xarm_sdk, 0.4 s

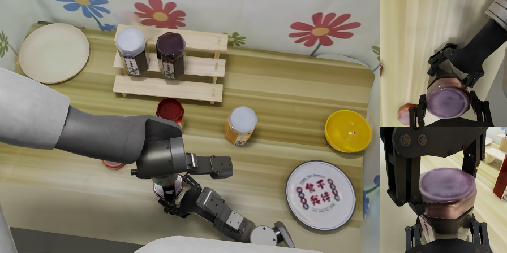R 251 109 45, 39 89 -24, 92 -40 0, 71. L 254 109 113, 0 -1 -100, -97 -26 0, 71. Camera 125 44 892, 34 4 -94, 12 -99 0
right.set_servo_cartesian([251.4, 109.0, 44.8, -179.2, -76.3, 65.8])
right.set_gripper_position(828)
left.set_servo_cartesian([254.2, 108.6, 113.4, 180.0, -0.3, -75.1])
left.set_gripper_position(833)

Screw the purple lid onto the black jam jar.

right.set_servo_cartesian([251.3, 109.0, 44.9, -179.4, -76.3, 66.0])
right.set_gripper_position(681)
left.set_servo_cartesian([253.6, 108.5, 112.2, 179.9, 0.0, -93.3])
left.set_gripper_position(681)
